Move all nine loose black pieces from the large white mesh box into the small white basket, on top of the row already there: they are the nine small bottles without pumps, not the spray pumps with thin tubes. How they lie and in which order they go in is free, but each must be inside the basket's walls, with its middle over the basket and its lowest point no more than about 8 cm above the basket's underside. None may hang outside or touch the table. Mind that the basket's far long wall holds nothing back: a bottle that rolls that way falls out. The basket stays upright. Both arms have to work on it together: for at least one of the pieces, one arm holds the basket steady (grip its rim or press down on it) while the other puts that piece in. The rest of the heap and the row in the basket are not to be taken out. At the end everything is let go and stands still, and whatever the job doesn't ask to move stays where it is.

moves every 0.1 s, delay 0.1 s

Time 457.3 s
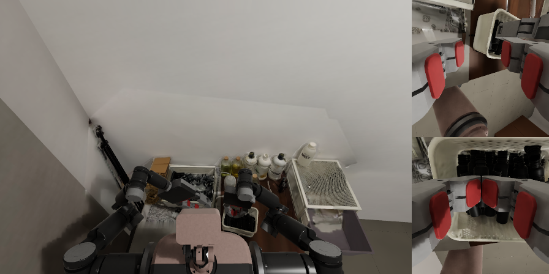C547 R532786366496600497596504473008e576722345 L490751363556583501583444498062e399715349

hold
hold
hold
hold
hold
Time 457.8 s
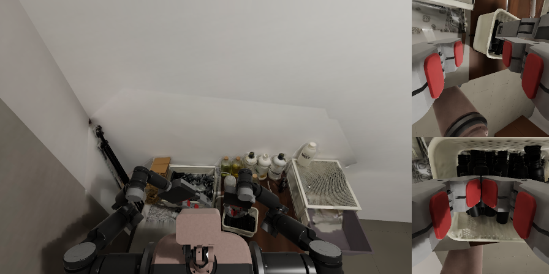C547 R532786366496600497596504473008e576722345 L490751363556583501583444498066e399715349

hold
hold
hold
hold
hold
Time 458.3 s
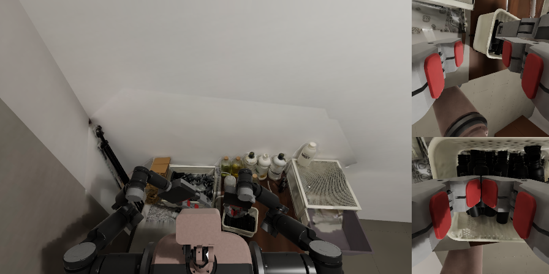C547 R532786366496600497596504473008e576722345 L490751363556583501583444498063e399715349

hold
hold
hold
hold
hold
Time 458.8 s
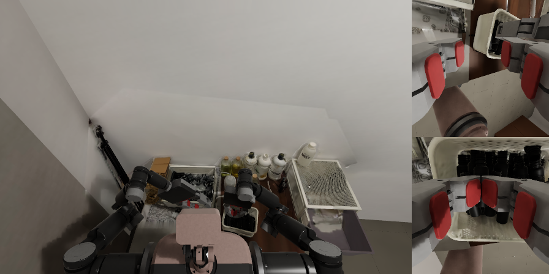C547 R532786366496600497596504473008e576722345 L490751363556583501583444498064e399715349

hold
hold
hold
hold
hold
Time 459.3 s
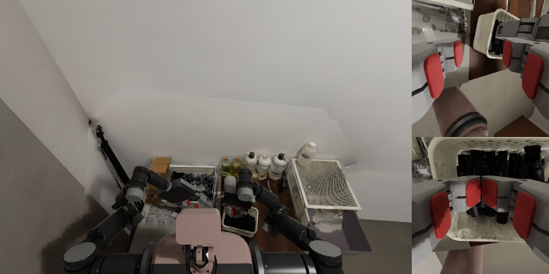C547 R532786366496600497596504473008e576722345 L490751363556583501583444498066e399715349

hold
R500501500
R500502500
R500503500499500501500
R500502500
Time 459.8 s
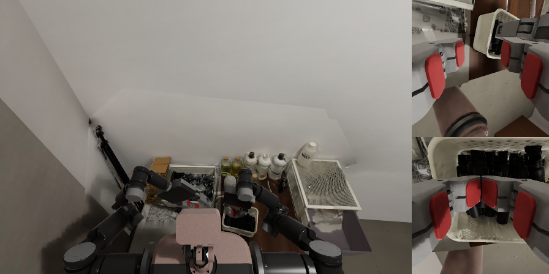C547 R532787366495600497596504473008e576722345 L490751363556583501583444498063e399715349

R501502500
R500502500
R500502500
R500502500
R500503500
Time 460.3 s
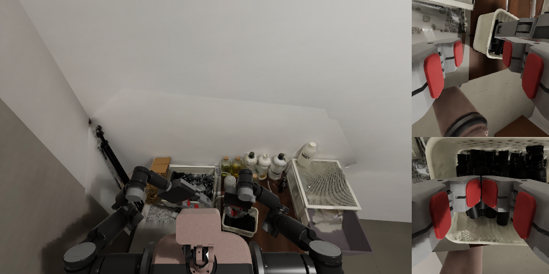C547 R532788366495600497596504473008e577722345 L490751363556583501583444498066e399715349

R500502500
R500502500
R500502500
R500502500
R500502500
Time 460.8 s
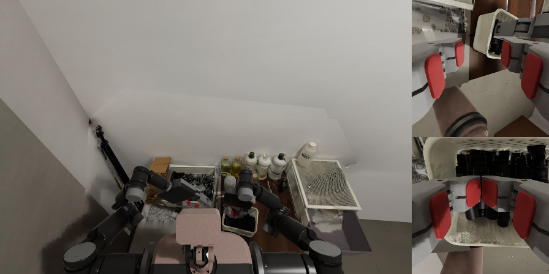C547 R532789366494600497596504473008e578723345 L490751363556583501583444498062e399715349

R500502500
R500502500
R500502500
R500503500
R500502500
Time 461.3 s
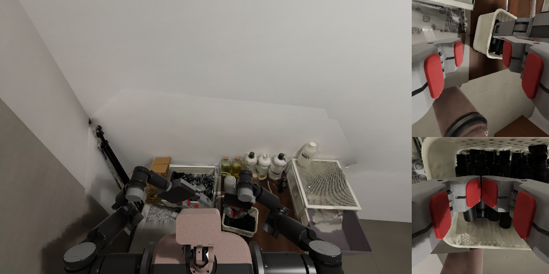C547 R532790366494600497596504473008e578724345 L490751363556583501583444498066e399715349

R500502500
R500500500
R500500500
hold
hold
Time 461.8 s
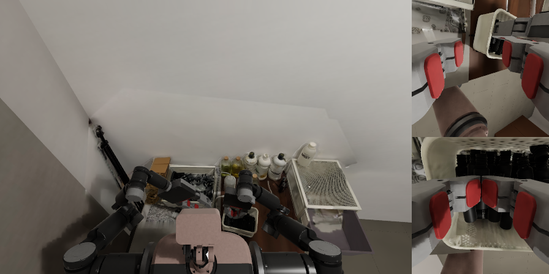C547 R532790366494600497596505473008e578724345 L490751363556583501583444498063e399715349

hold
hold
hold
hold
hold
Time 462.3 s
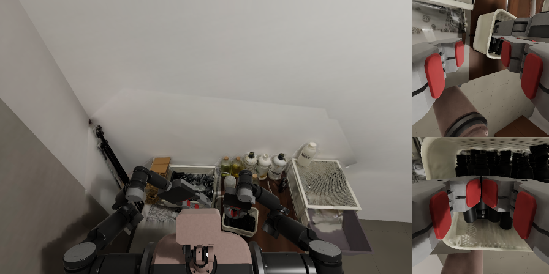C547 R532790366494600497596505473008e578724345 L490751363556583501583444498064e399715349

hold
hold
R500500499
R499500498
R499500496
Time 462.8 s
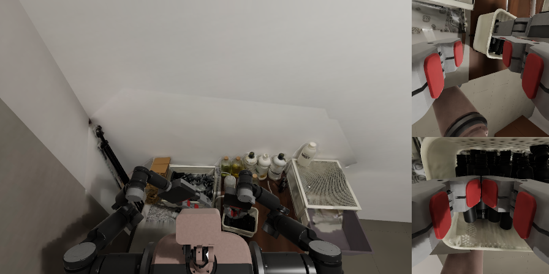C547 R532790366494600497596505473008e578724345 L490751363556583501583444498064e399715349

R499500495
R499500495
R499500495
R499500496
R499500496e494503497
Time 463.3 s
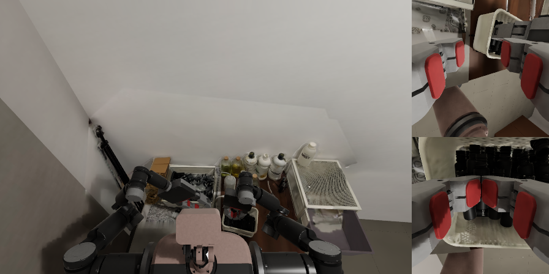C547 R532790364494600498596505473008e577725344 L490751363556583501583444498063e399715349

R499500496e494504496
R498500496
R499500497
R499500497
R499500497
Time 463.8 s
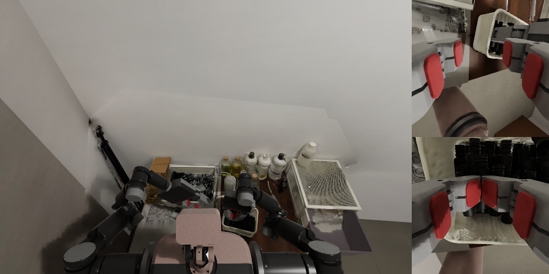C547 R531790363495600497596504473008e576726343 L490751363556583501583444498066e399715349

R499500497
R500500498
R500500498
R499500498
R499500497
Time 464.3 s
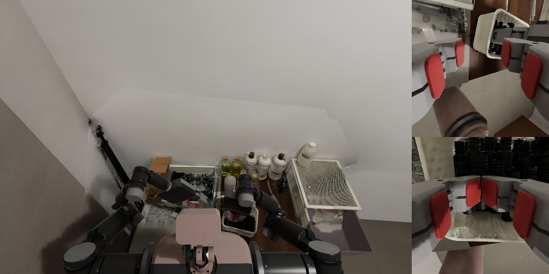C547 R531790362495600497596505473008e576727342 L490751363556583501583444498062e399715349

R499500497
R500500498
R500500498
R499500497
R499500497
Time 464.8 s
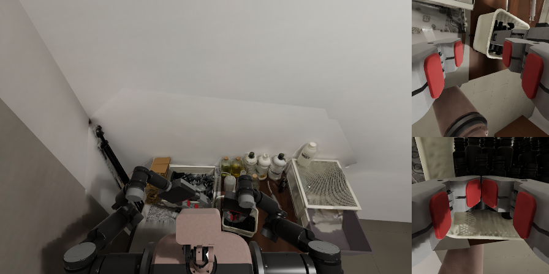C547 R531790360495600497596504473008e575727342 L490751363556583501583444498066e399715349

R499500498
R500500498
hold
hold
hold
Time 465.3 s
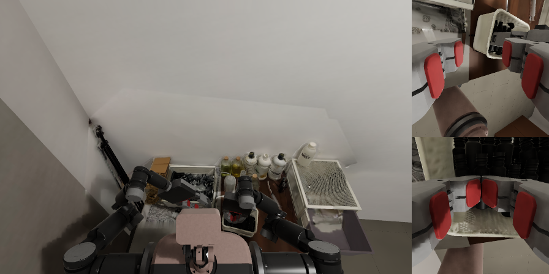C547 R530790360495600497596504473008e575728342 L490751363556583501583444498063e399715349

hold
hold
hold
hold
hold
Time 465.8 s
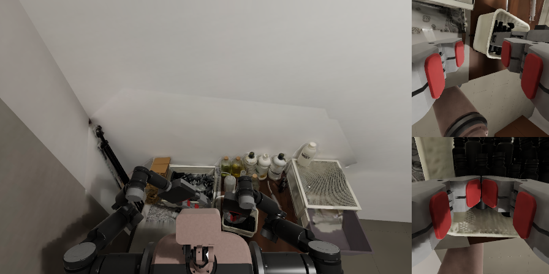C547 R531790359495600497596504473008e575728342 L490751363556583501583444498064e399715349

hold
hold
hold
hold
hold
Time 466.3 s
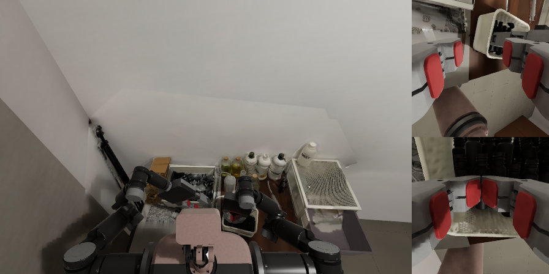C547 R531790359495600497596504473008e575728342 L490751363556583501583444498064e399715349

hold
hold
hold
hold
hold
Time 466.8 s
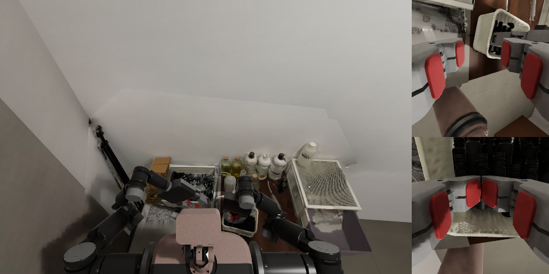C547 R531790359495600497596504473008e575728342 L490751363556583501583444498063e399715349

hold
hold
hold
hold
hold
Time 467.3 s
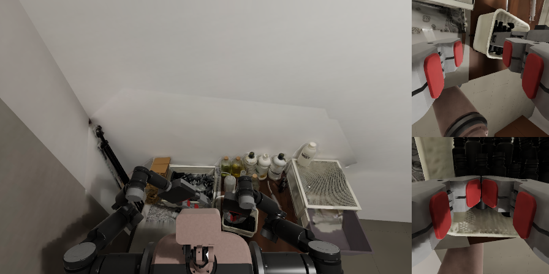C547 R531790359495600497596504473008e575728342 L490751363556583501583444498066e399715349

hold
hold
hold
hold
hold
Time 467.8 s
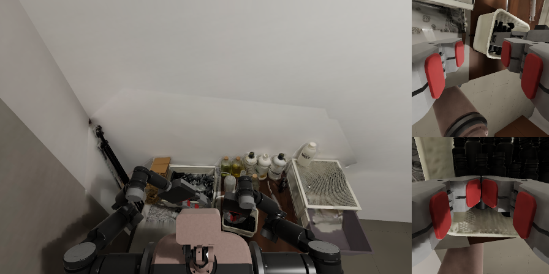C547 R531790359495600497596504473008e575728342 L490751363556583501583444498062e399715349

hold
hold
hold
hold
hold
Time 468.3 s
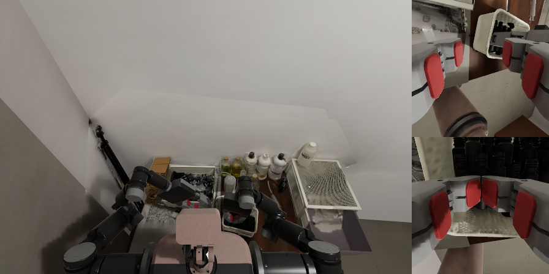C547 R531790359495600497596504473008e575728342 L490751363556583501583444498066e399715349

hold
hold
hold
hold
hold
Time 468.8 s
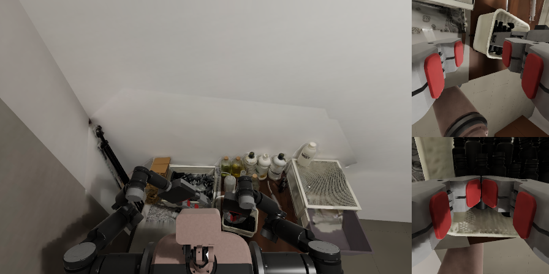C547 R531790359495600497596504473008e575728342 L490751363556583501583444498063e399715349

hold
hold
hold
hold
hold
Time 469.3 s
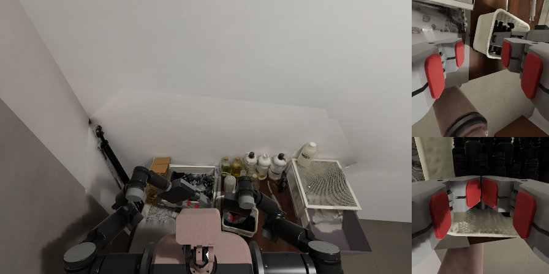C547 R531790359495600497596504473008e575728342 L490751363556583501583444498064e399715349

hold
hold
hold
hold
hold
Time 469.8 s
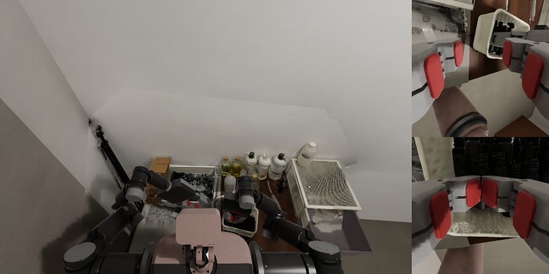C547 R531790359495600497596504473008e575728342 L490751363556583501583444498066e399715349

hold
hold
hold
hold
hold
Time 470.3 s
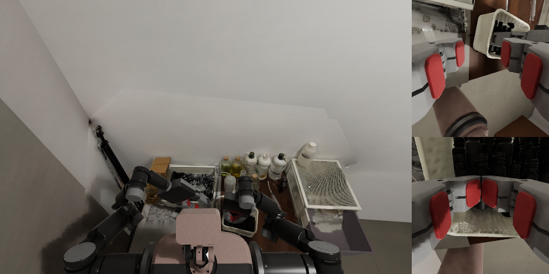C547 R531790359495600497596504473008e575728342 L490751363556583501583444498063e399715349

hold
hold
hold
hold
hold
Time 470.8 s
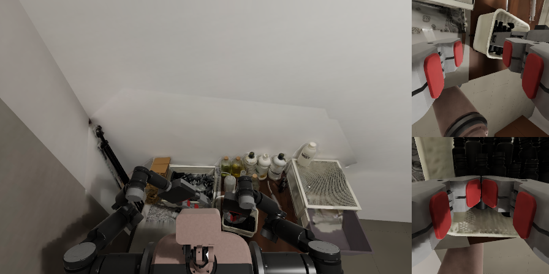C547 R531790359495600497596504473008e575728342 L490751363556583501583444498066e399715349

hold
hold
hold
hold
hold
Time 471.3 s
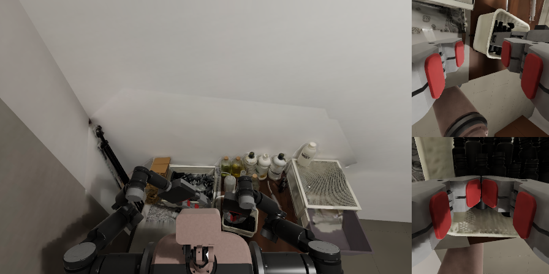C547 R531790359495600497596504473008e575728342 L490751363556583501583444498062e399715349

hold
hold
hold
hold
hold
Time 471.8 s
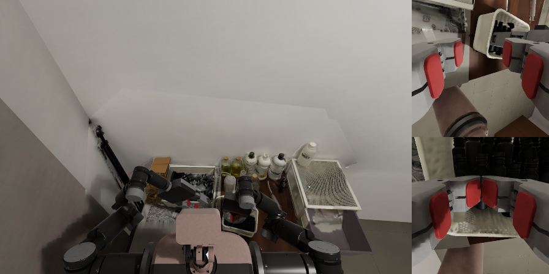C547 R531790359495600497596504473008e575728342 L490751363556583501583444498066e399715349

hold
hold
hold
hold
hold
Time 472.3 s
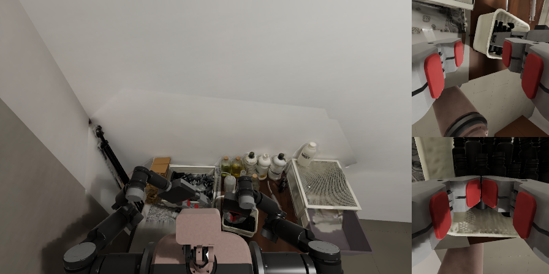C547 R531790359495600497596504473008e575728342 L490751363556583501583444498063e399715349

hold
hold
hold
hold
hold
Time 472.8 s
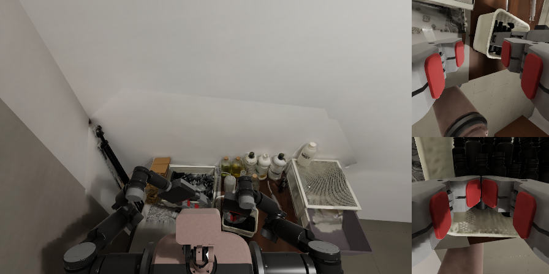C547 R531790359495600497596504473008e575728342 L490751363556583501583444498064e399715349

hold
hold
hold
hold
hold
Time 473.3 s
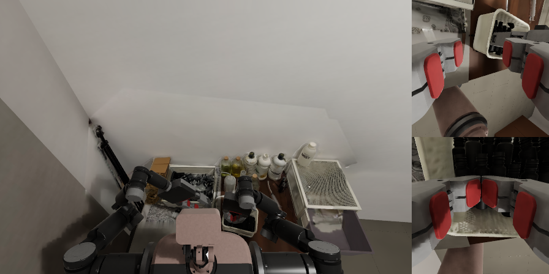C547 R531790359495600497596504473008e575728342 L490751363556583501583444498064e399715349

hold
hold
hold
R500491501
R501481501
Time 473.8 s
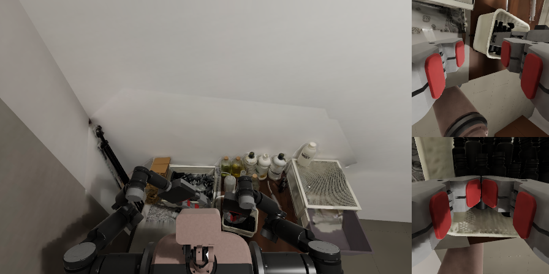C547 R531790359495600497596504473008e575727342 L490751363556583501583444498063e399715349

R506475507500500500507
R512472513500500500507
R520471520500500500511e517473516
R525472525500500500512e524469517
R532481532499501499513
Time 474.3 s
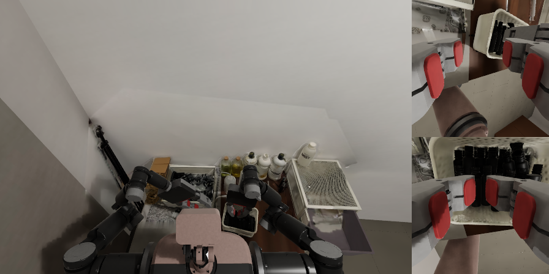C547 R537777365495600496596504474022e577717347 L490751363556583501583444498066e399715349

R533490534497502499510
R534496534496503499514
R533499534496503499510
R525510524496502499507
R517521514496502500505
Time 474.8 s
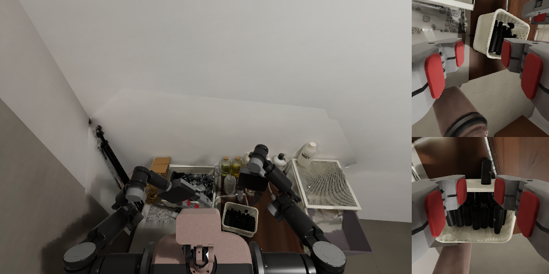C547 R553774382496599490596501472046e587705352 L490751363556583501583444498062e399715349

R508528505496501500500
R503531500496501500500
R500525498497500501500
R500518498498500501500
R500509499
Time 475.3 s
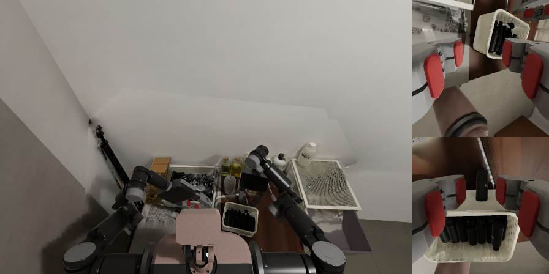C547 R555786384494599484595501470049e589706352 L490751363556583501583444498066e399715349

R501502499
hold
hold
hold
hold
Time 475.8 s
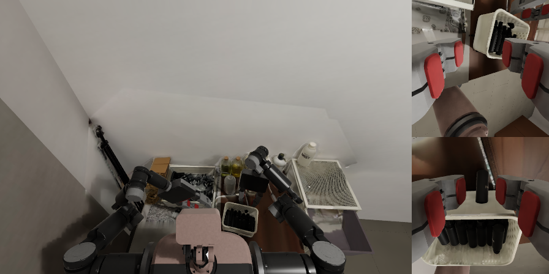C547 R555788384494598483595501470049e589707352 L490751363556583501583444498063e399715349

hold
hold
hold
hold
hold
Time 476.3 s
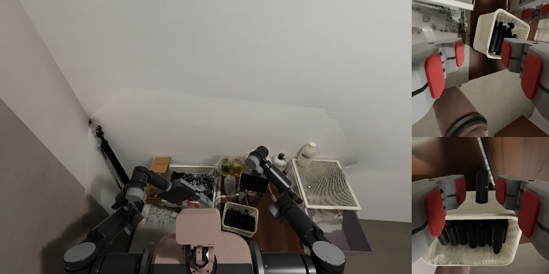C547 R555788384494598483595501470049e589707352 L490751363556583501583444498064e399715349

hold
hold
hold
hold
hold
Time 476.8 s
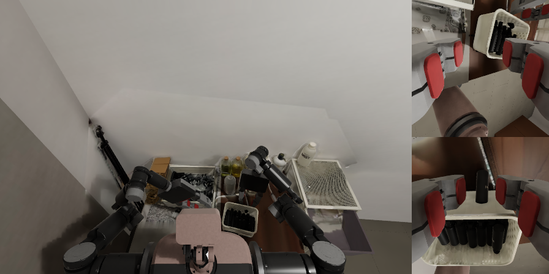C547 R555788384494598483595501470049e589707352 L490751363556583501583444498064e399715349

hold
hold
hold
hold
hold
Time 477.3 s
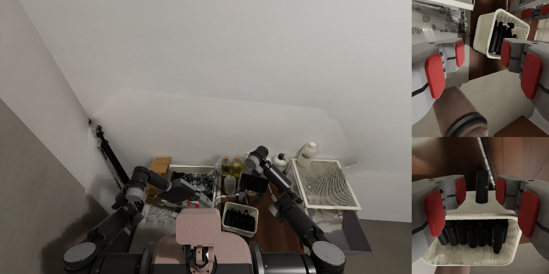C547 R555788384494598483595501470049e589707352 L490751363556583501583444498063e399715349

hold
hold
hold
hold
hold
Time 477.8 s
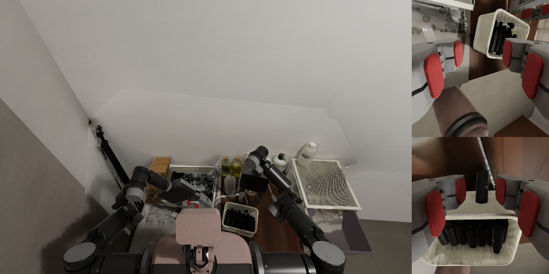C547 R555788384494598483595501470049e589707352 L490751363556583501583444498066e399715349

hold
hold
hold
hold
hold
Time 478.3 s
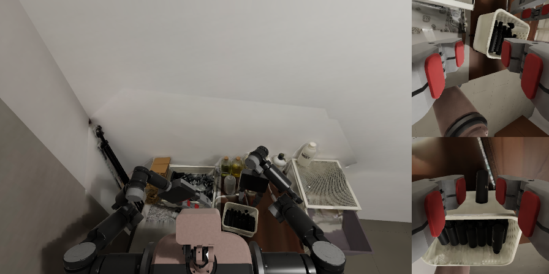C547 R555788384494598483595501470049e589707352 L490751363556583501583444498062e399715349

hold
hold
hold
hold
hold
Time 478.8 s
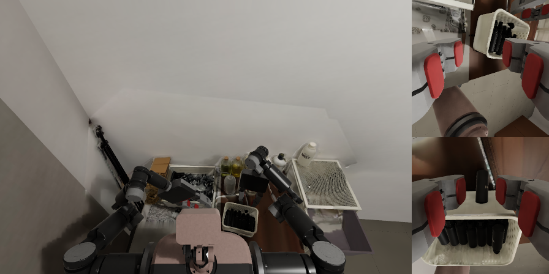C547 R555788384494598483595501470049e589707352 L490751363556583501583444498066e399715349

hold
hold
hold
hold
hold
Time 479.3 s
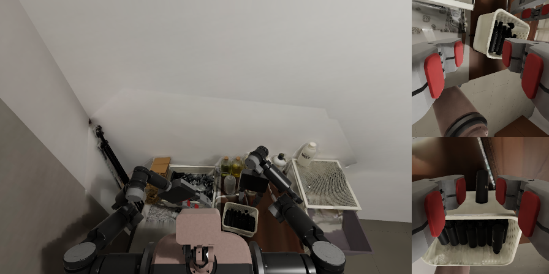C547 R555788384494598483595501470049e589707352 L490751363556583501583444498063e399715349

hold
hold
hold
hold
hold
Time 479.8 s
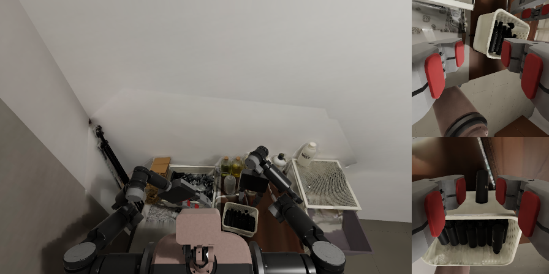C547 R555788384494598483595501470049e589707352 L490751363556583501583444498064e399715349

hold
hold
hold
hold
hold
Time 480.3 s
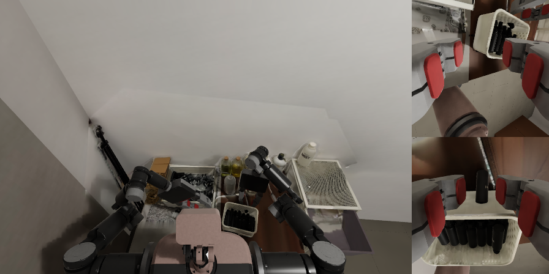C547 R555788384494598483595501470049e589707352 L490751363556583501583444498064e399715349

hold
hold
hold
hold
hold
